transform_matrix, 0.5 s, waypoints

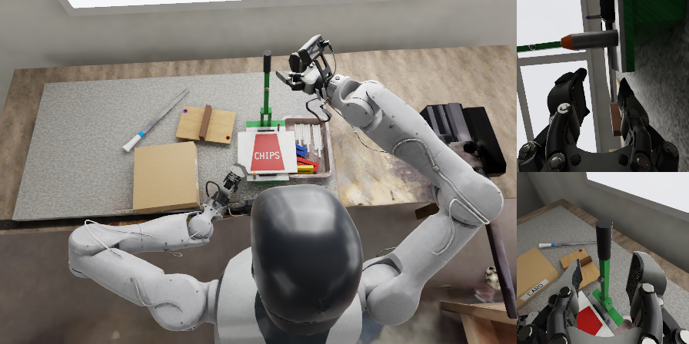R 594 -43 377, 65 74 -18, 74 -67 -8, 54. L 411 107 64, 82 -57 -5, 0 8 -100, 34. Camera 57 57 1015, 34 -1 -94, -6 -100 -1
right matrix: 0.178 0.739 0.650 0.594 0.081 -0.669 0.739 -0.043 0.981 -0.079 -0.178 0.377; gripper: 0.054
left matrix: -0.571 0.002 0.821 0.411 -0.818 0.083 -0.569 0.107 -0.069 -0.997 -0.046 0.064; gripper: 0.034

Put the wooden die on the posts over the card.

right matrix: 0.178 0.739 0.649 0.594 0.081 -0.669 0.739 -0.043 0.981 -0.078 -0.179 0.377; gripper: 0.055
left matrix: -0.564 -0.004 0.826 0.375 -0.824 0.075 -0.562 0.136 -0.060 -0.997 -0.045 0.071; gripper: 0.036
